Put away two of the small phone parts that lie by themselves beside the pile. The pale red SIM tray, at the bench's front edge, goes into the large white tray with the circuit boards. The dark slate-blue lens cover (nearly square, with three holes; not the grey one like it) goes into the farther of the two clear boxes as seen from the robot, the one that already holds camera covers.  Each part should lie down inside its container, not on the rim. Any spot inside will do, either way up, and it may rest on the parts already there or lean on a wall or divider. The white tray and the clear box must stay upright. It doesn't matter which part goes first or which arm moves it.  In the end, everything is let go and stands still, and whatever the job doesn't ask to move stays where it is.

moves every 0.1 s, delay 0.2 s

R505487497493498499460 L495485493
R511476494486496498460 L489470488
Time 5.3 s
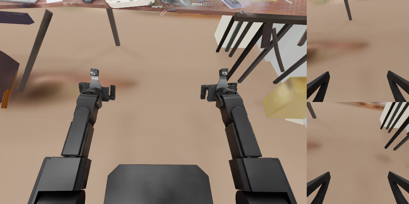C560 R571633348506556583599489500099e579608231 L438634349492554583599516500099e431608231

R517457498488495498462 L486457485503500500500
R518450502490495497483 L478458482503499501500
R518455500489495498500 L478458481503498501500
R517459498488495498500 L482458482
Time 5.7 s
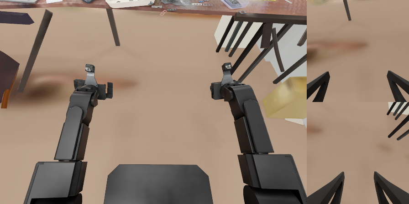C560 R574628344502574567599489509049e585606235 L437624345493556583599515499099e429607229

R519460498487496497500 L483458482
R517459498487496497500 L481458482
R517460498488496498500 L480458482
R517461497488495498500e599415533 L482458482
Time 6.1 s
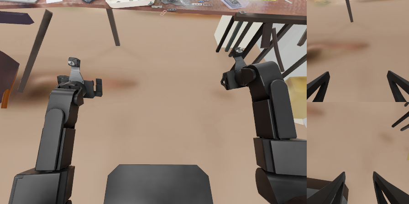C560 R579615341499588548598490519047e596598244 L432610338492555583599514499099e424606224

R526464493485493491500e604389536 L483458481
R528464493485493489500 L482458481
R515466494485492494500 L483458482
R510471492484493496500e524412528 L483458482
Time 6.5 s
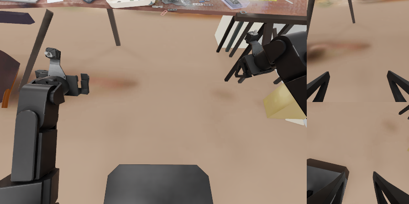C560 R586600338497596528597496526047e624569257 L427596332492555583599514500099e419603222

R521469494484495494500e517411523 L483457482
R525466496485496494500 L483457482
R518481500492499495500 L488469490503499502500
R510496502498501497500e500482504 L493483497503499502500
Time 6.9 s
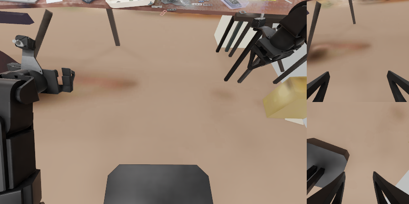C560 R588587334497600505593501537047e635537267 L422583325493556582599514499099e413600221

R504507499 L497494500
R504502500 L497495500
R503497502 L497495500
R503497502 L497495500
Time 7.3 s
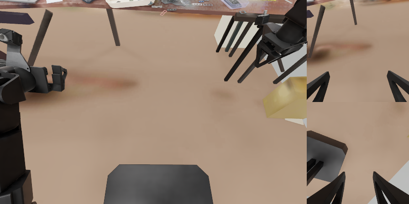C560 R591585334500600499592500538047e635527269 L420579323492555583599515499099e410599221

R503498502 L497495500
R503498502 L497495500
R503498502 L497495500
R503498502 L497496500
R503498502 L498497500
R502498501 L500498500
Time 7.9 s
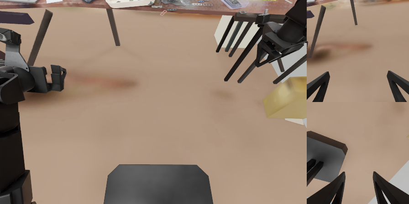C560 R591585334500600499593500538047e635527269 L420578323491555583599516500099e410599221

R501498501
hold
B505499502
B510498502
B514497503
B518496503
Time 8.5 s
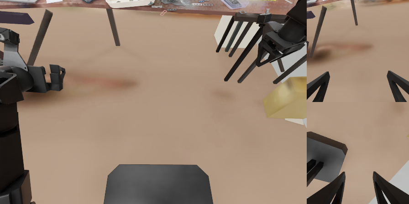C560 R592584334500600500593500537047e635526269 L420578323491555583599516500099e410598221

B520495503
B520495503
B520495503
B520495502
